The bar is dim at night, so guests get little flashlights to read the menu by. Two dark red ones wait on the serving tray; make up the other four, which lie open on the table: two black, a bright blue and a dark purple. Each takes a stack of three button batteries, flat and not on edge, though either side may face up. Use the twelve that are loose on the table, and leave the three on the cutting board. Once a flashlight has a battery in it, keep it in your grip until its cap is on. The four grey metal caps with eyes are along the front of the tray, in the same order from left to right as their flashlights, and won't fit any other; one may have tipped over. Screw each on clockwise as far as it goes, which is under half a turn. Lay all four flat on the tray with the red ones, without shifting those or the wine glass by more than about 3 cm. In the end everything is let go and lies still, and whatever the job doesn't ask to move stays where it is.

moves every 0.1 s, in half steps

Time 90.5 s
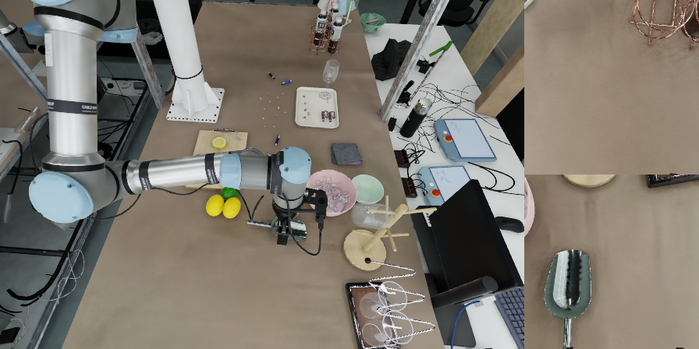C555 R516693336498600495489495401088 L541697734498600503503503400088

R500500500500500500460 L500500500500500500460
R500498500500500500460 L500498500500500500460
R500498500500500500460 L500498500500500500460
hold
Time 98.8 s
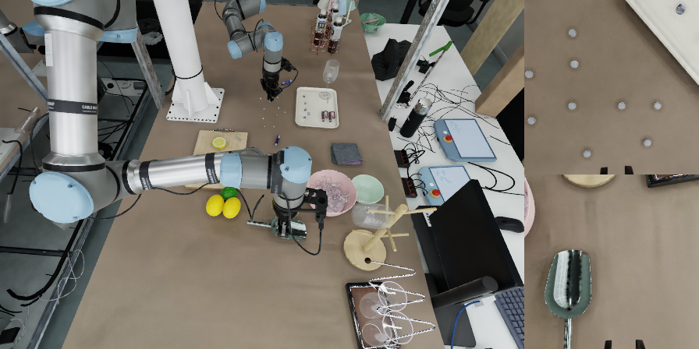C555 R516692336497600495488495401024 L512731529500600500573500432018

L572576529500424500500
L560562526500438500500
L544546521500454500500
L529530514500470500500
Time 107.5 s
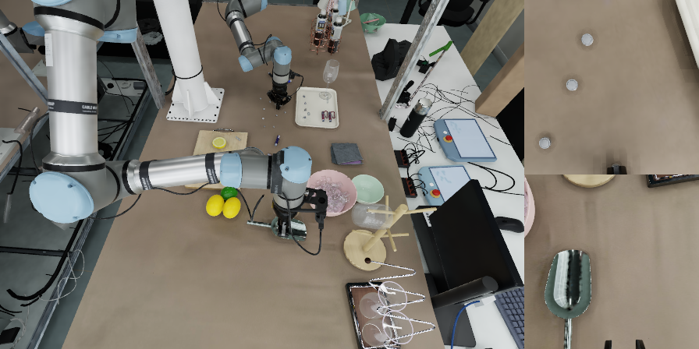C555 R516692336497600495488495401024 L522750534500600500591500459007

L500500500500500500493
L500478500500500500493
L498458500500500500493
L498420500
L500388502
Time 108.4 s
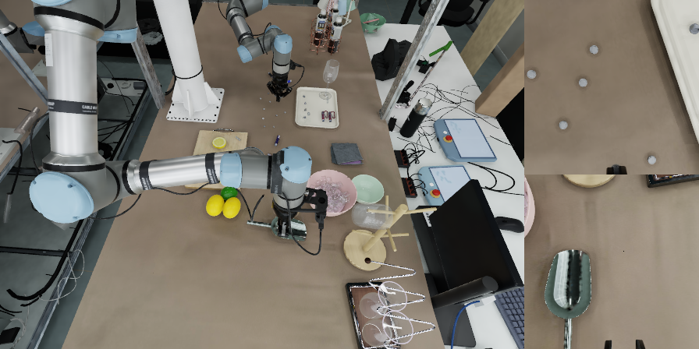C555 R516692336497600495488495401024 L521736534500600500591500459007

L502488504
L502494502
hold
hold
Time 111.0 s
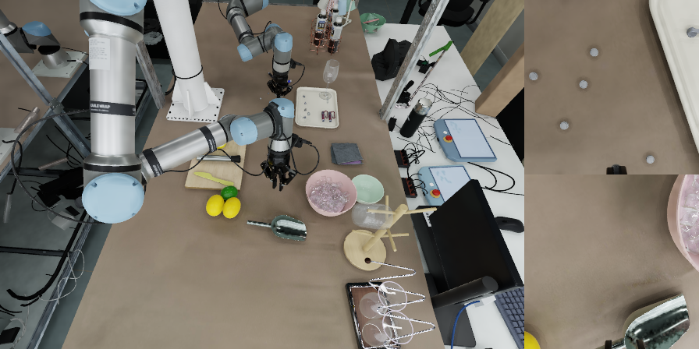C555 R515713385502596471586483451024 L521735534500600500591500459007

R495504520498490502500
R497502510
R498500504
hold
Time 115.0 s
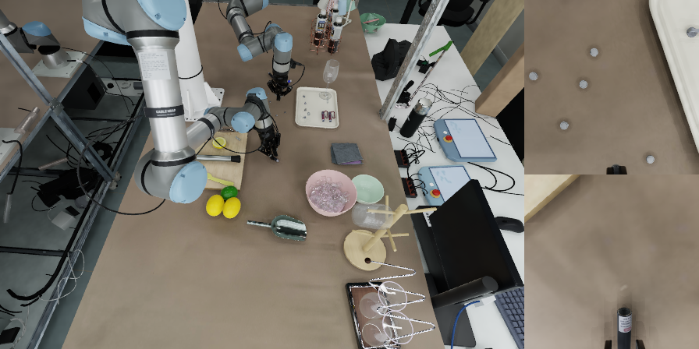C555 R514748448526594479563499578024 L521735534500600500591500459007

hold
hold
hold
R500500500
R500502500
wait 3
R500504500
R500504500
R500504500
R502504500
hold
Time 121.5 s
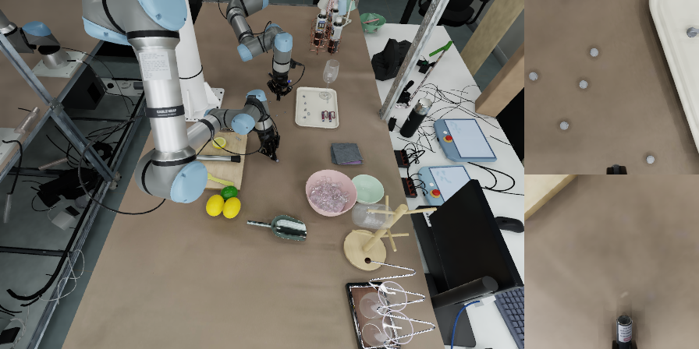C555 R514750449526594479563499578012 L521735534500600500591500459007

R500500500500500500489
R500490500500500500489
R500478500
R500460500
R502442500
R502450498
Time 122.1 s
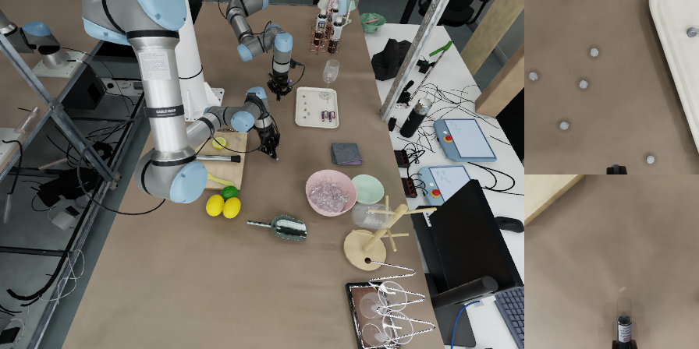C555 R514747449526594479563499578012 L521735534500600500591500459007

R502462498
R502476498
R500488496
R500494498
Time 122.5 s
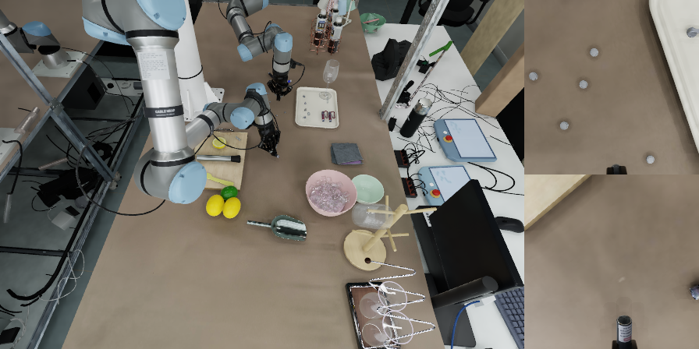C555 R514743449526594479563499578012 L521735534500600500591500459007

hold
hold
hold
R500504500
R500504500
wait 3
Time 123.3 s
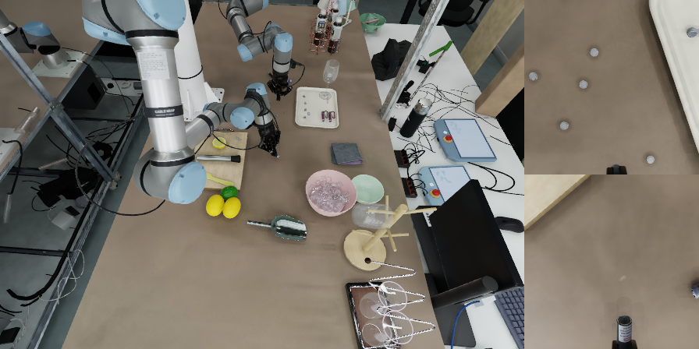C555 R514743448526594479563499578012 L521735534500600500591500459007

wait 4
R500500504
R503500514506504498490
R506502532514508493490
R512504553523514488490
R513506575535520486490
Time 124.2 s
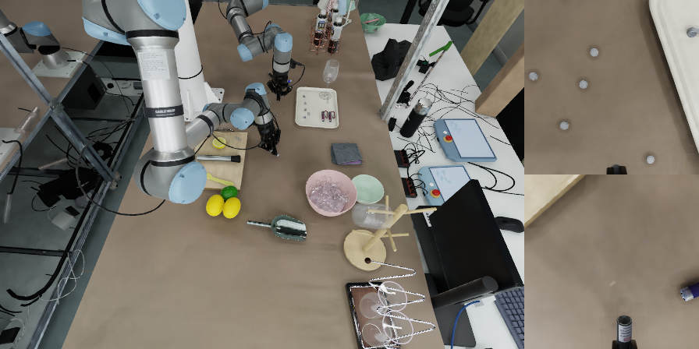C555 R514743452528594483565494576012 L521735534500600500591500459007

R516504597545526483490
R516500615557532480490
R513494631567538482490
R509486642575542483490
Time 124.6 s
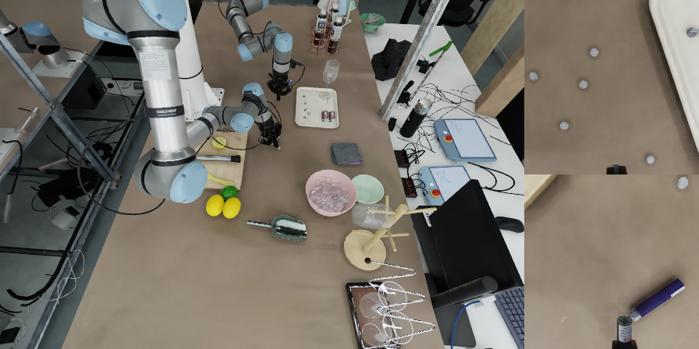C555 R516743465535594500573473563012 L521735534500600500591500459007

R504476650583546488490
R496466655590548492490
R488454655596550500490
R480442652601550505490
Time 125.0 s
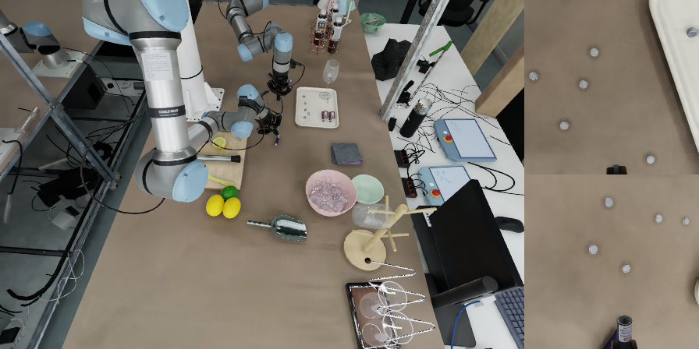C555 R516740484541587526581452534012 L521735534500600500591500459007

R472430644603548511490
R463420633604546519490
R456412621604542525490
R451406605602538529490
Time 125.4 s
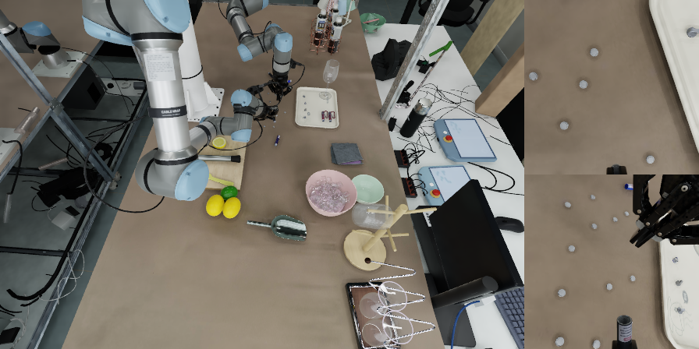C555 R513731501544573552587451495012 L521735534500600500591500459007

R448404590600532533490
R447404574595526536490
R446408560589522538490
R447412546581516539490
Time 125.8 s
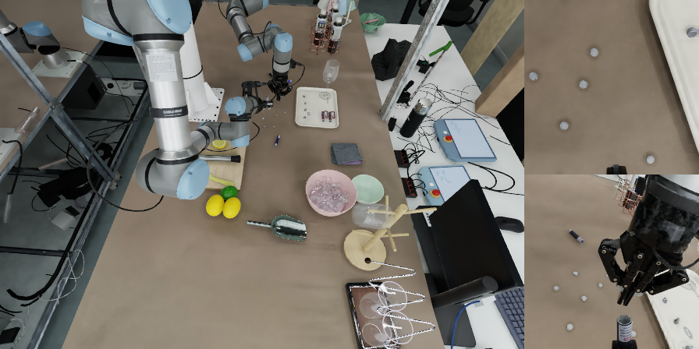C555 R506720511543553573590471468012 L521735534500600500591500459007

R452420533571512535490
R457432523560510532490
R465444514548506527490
R475460510533504520490
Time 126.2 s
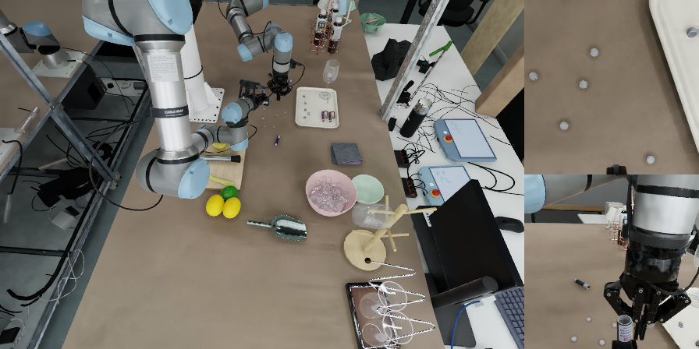C555 R501711514540538583591493459012 L521735534500600500591500459007

R484474505521502513490
R490486503513502507490
R496492502506500504490
R498496500
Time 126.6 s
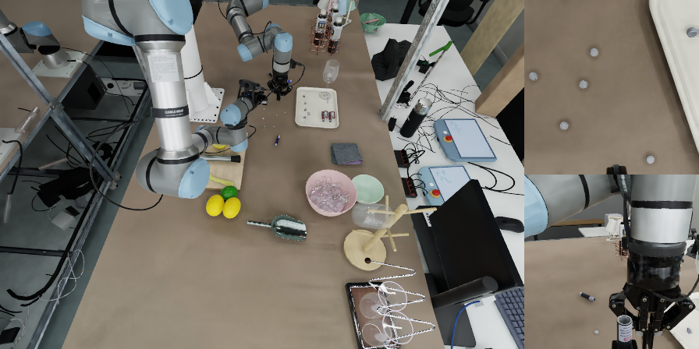C555 R499708515539534585591500458012 L521735534500600500591500459007

hold
hold
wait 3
L500470500
L500440500
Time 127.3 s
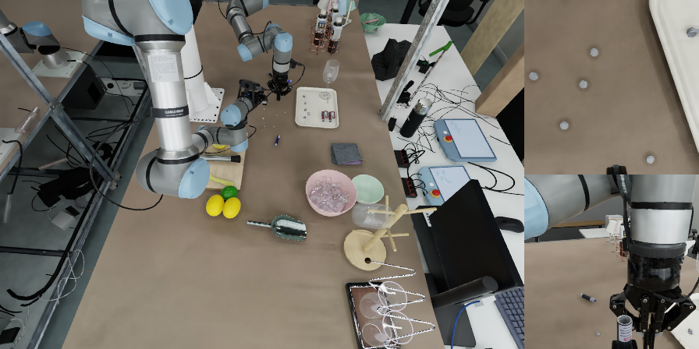C555 R499708515539534586591500459012 L521734534500600500591500459007

L500396500
L500362498
L500336496
L500322498
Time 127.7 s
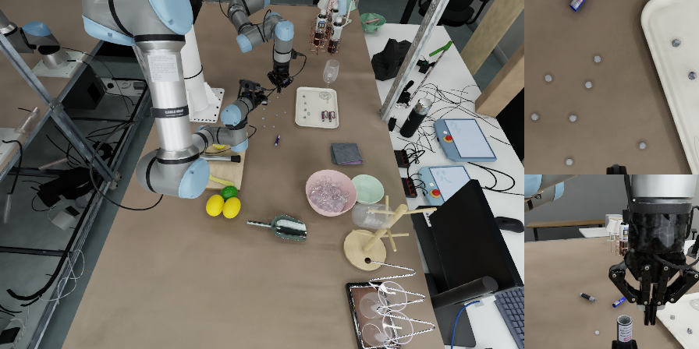C555 R499708515539534586591500459012 L521722534500600500591500459007

L500360498
L500402500
L500442500
L500470498
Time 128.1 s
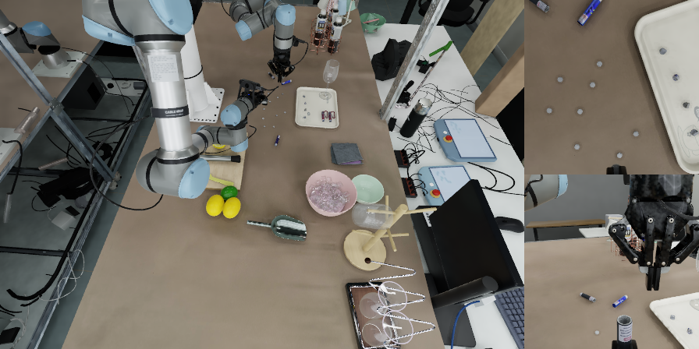C555 R499708515539534586591500459012 L521707534500600500591500459007

L500484498
L500490498
L500494498
hold
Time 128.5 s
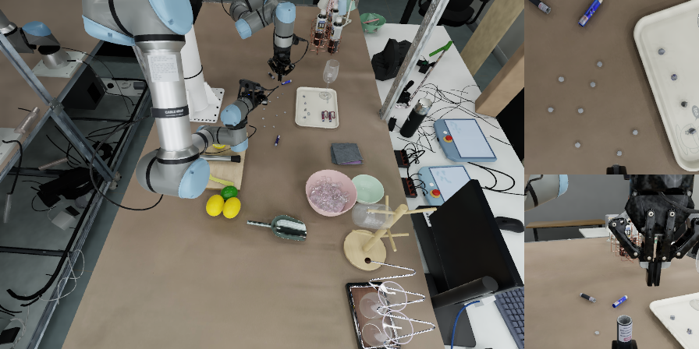C555 R500708515539534586591500459012 L521705534500600500591500459007

hold
hold
L472482470
L410436408
L346386356
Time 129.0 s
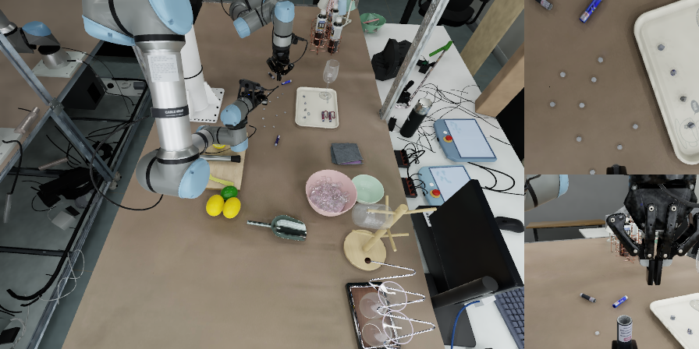C555 R499708515539534586591500459012 L518702530500600500591500459007

L355396369
L358394379
L403426422
L437452452
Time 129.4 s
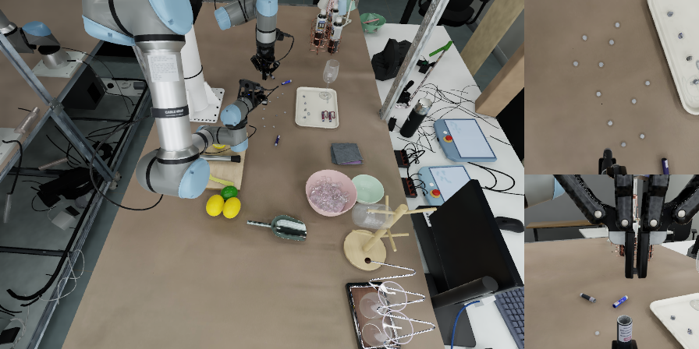C555 R499708515539534586591500459012 L502689516500600500591500459007

L464474474
L481488487
L489496493
L494500496
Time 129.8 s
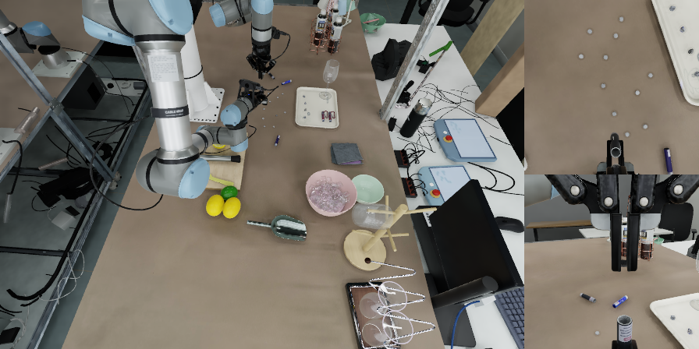C555 R499708515539534586591500459012 L499687513500600500591500459007

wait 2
L502504502
L502502502
L502502502
L502502502
L502502504
L502502504
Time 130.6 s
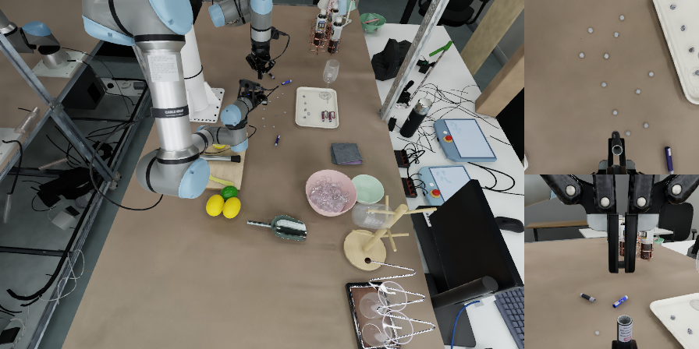C555 R499708515539534586591500459012 L498687513500600500591500459007

hold
hold
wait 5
L500520496
L501560492
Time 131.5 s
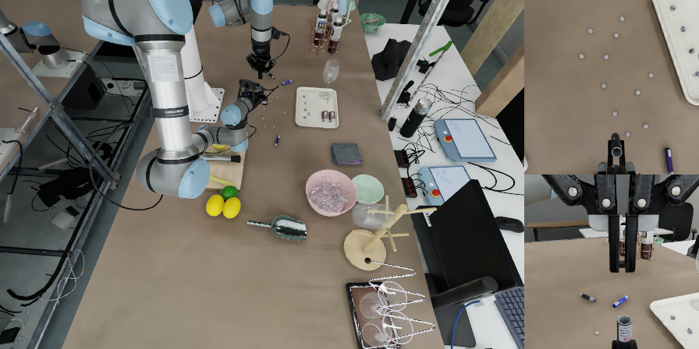C555 R499708515539534586591500459012 L499687513500600500591500459007

L501580490
L499576492
L498556494
L498534496
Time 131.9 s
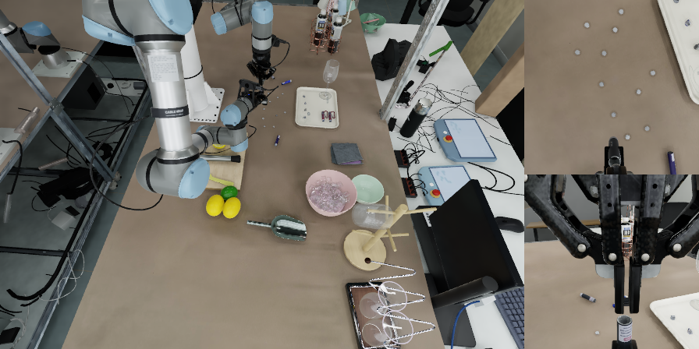C555 R499708515539534586591500459012 L499695512500600499591499459007

L498520498
L498512498
L498506500
hold
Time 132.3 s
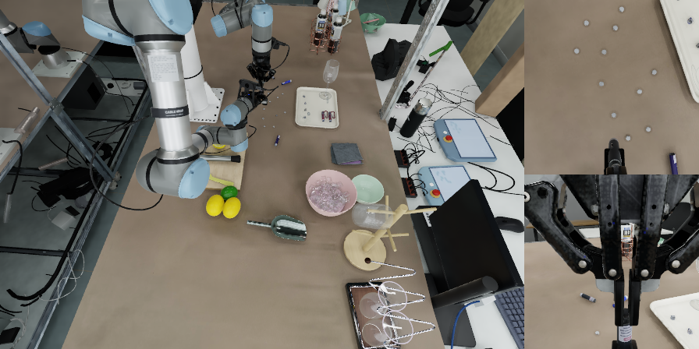C555 R499708515539534586591500459012 L499697512500600500591500459007

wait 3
L500500500
L500502500
hold
hold
L500504500
hold
L500504500
L500504500
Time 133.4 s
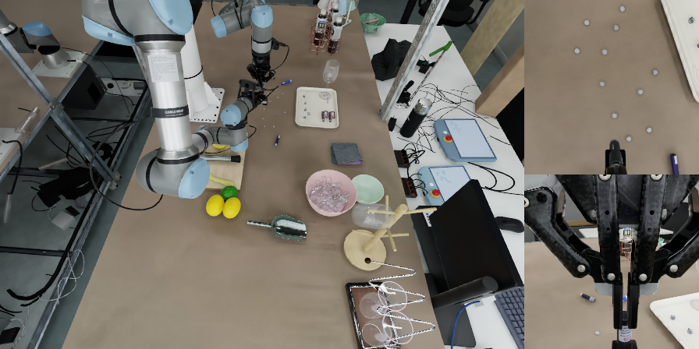C555 R499708515539534586591500459012 L499698512500600500591500459007

L500504500
hold
L500504500
hold
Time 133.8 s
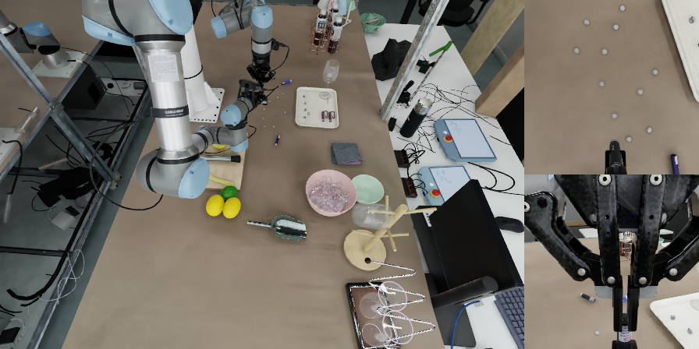C555 R499708515539534586591500459012 L499698512500600500591500459007

L500504500
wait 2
L500500500
hold
L500498500
L500496500
L500494500
L500494500
L500494500
L500492498
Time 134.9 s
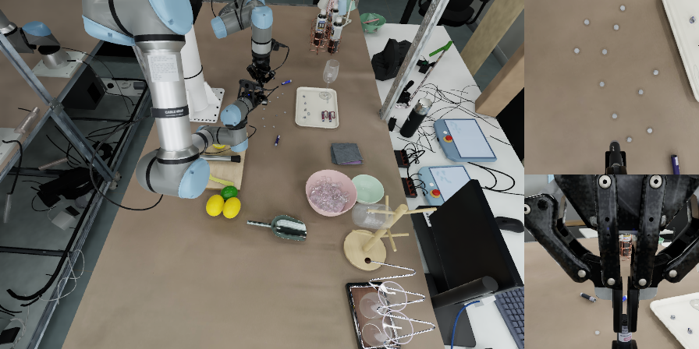C555 R499708515539534586591500459012 L499699512500600500591500459007

L500492498
L500492498
L500492498
L500494498
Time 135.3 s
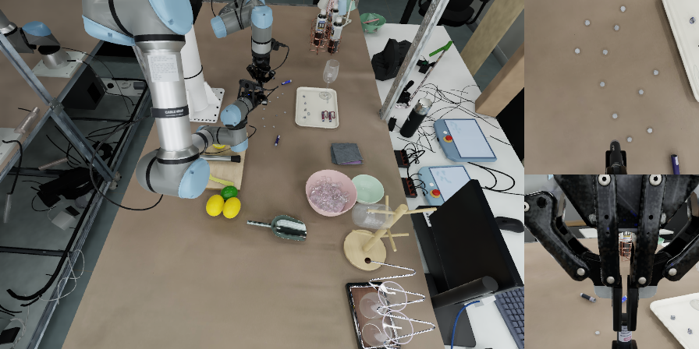C555 R499708515539534586591500459012 L498698512500600500591500459007

L500496498
hold
hold
hold
hold
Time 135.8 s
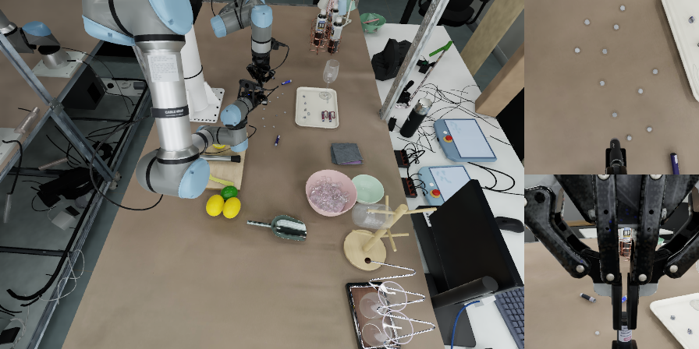C555 R499708515539534586591500459012 L498698512500600500591500459007

L502500502500500500514
L502500502500500500510
L500502500500500500510
L500502500500500500510
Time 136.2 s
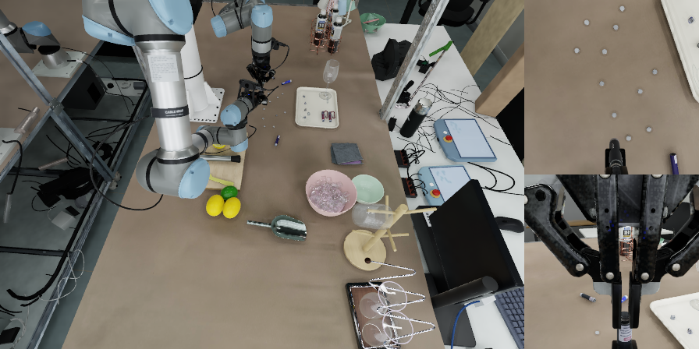C555 R499708515539534586591500459012 L499697512500600500591500459014

L500488500500500500508
L500474500
L510448535
L523424569
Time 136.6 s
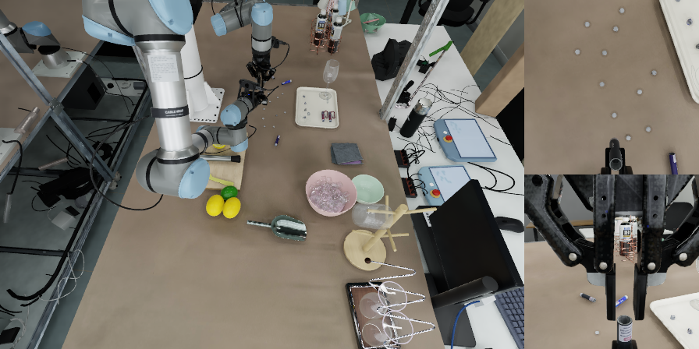C555 R499708515539534586591500459012 L499695513500600500591500459017

L522434565
L518454555
L510474535
L505488520
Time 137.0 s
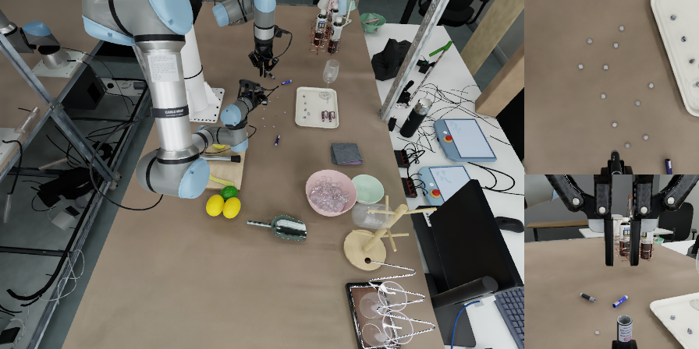C555 R499708515539534586591500459012 L501688519500600499591499459017

L503496512
L500500506
hold
hold
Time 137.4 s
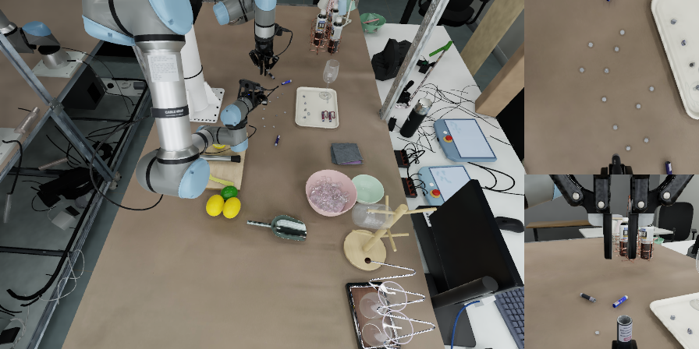C555 R499708515539534586591500459012 L502687521500600500591500459017

L498502496
L498502496
L498502496
L498502496
L498502496
hold
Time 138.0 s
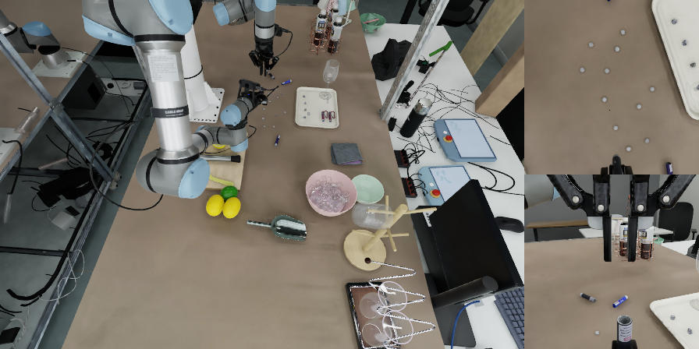C555 R499708515539534586591500459012 L502688521500600500591500459017

hold
hold
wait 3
L507522508
L520582527
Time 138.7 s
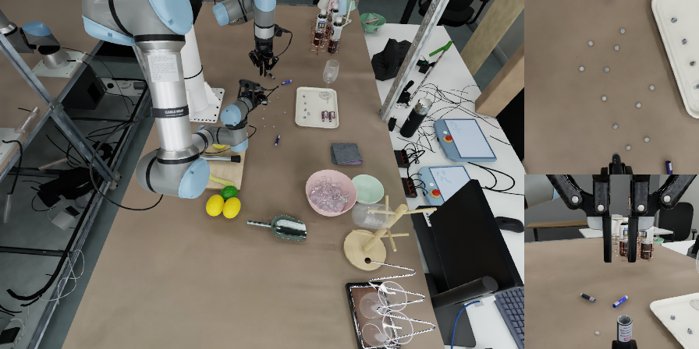C555 R499708515539534586591500459012 L501688520500600499591499459017

L536666560
L549746603
L540714594
L540740624
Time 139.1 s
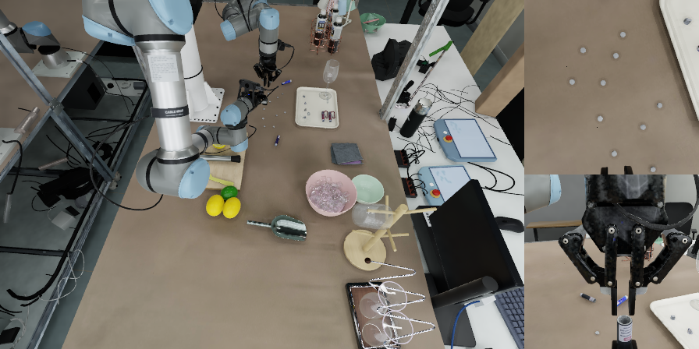C555 R499708515539534586591500459012 L506711528500600499591499459017

L527676598
L524680615
L517652603
L511612581
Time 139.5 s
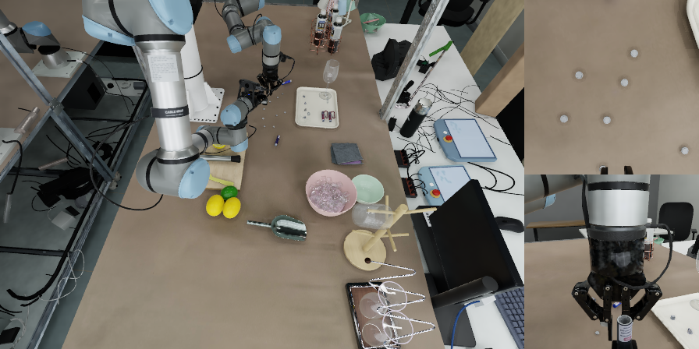C555 R499708515539534586591500459012 L509732541500600499591499459017

L508574556
L504542534
L501522518
L501512512
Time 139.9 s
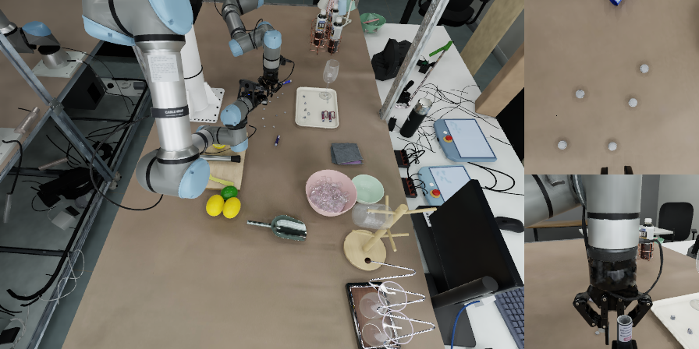C555 R499708515539534586591500459012 L510738545500600499591499459017

L501508508
L500506506
L500504504
hold
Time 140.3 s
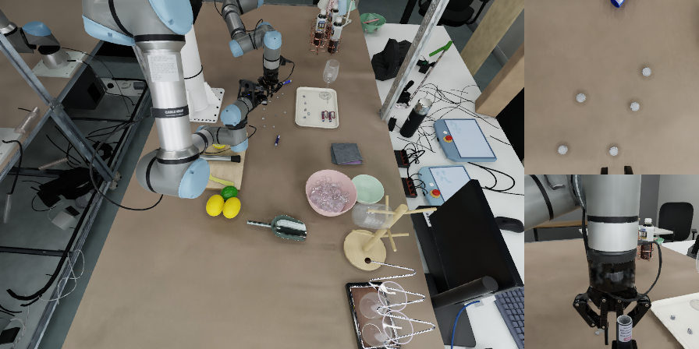C555 R499708515539534586591500459012 L510739546500600500591500459017

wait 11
L500510498
L498522498
L500522500
L500532500
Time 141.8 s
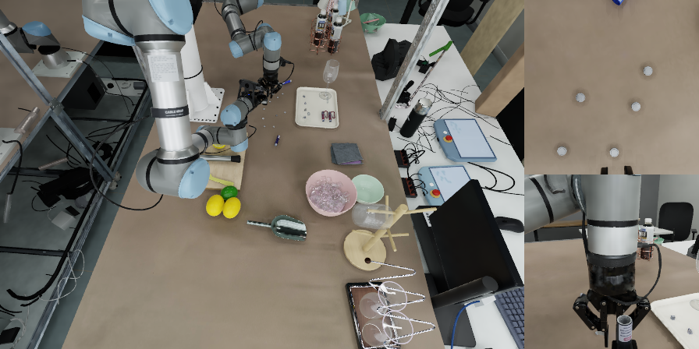C555 R499708515539534586591500459012 L510741546500600500591500459017

L500538500
L500542500
L500542502
L500540502
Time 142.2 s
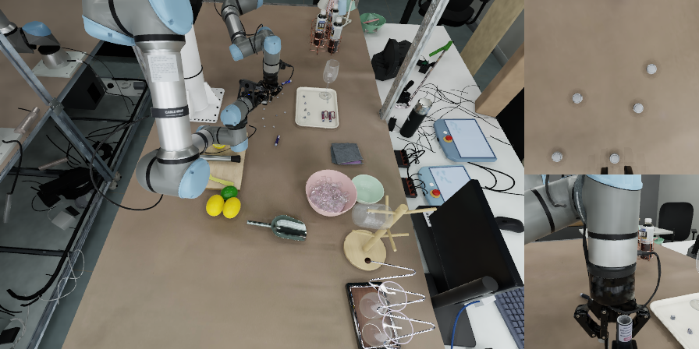C555 R499708515539534586591500459012 L510745546500600500591500459017

L500534502
L500528502
L500522502
L500516502
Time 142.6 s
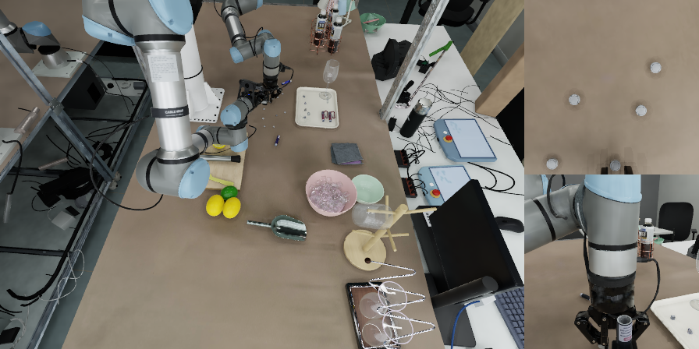C555 R499708515539534586591500459012 L510748546500600500591500459017

L500512502
L500508502
L500506502
L500504500
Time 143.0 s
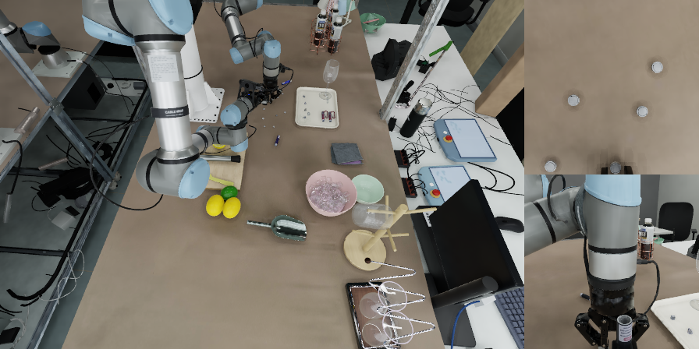C555 R499708515539534586591500459012 L510749546500600500591500459017

L500504502
hold
L500502502500500500483
L500502502500500500483
L500502502500500500483
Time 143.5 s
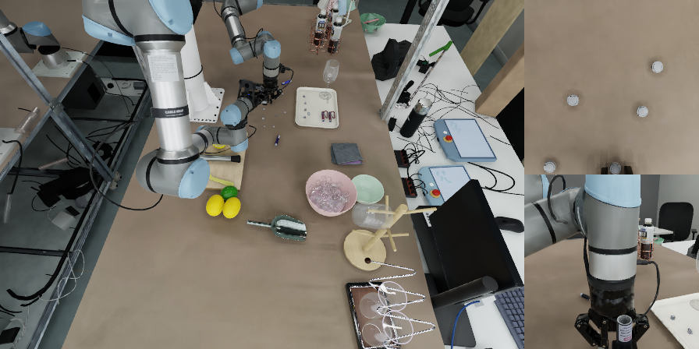C555 R499708515539534586591500459012 L510750546500600499591500459014

hold
L500500502500500500490
L500500502500500500493
L500488502500500500493
L500478500500500500493
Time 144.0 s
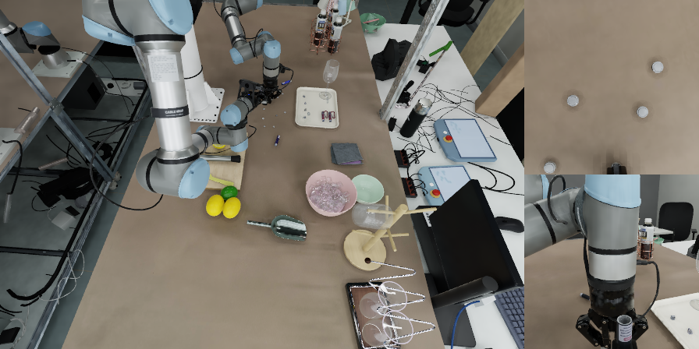C555 R499708515539534586591500459012 L510750546500600499591499459007

L498446498
L497416492
L497380482
L494352472
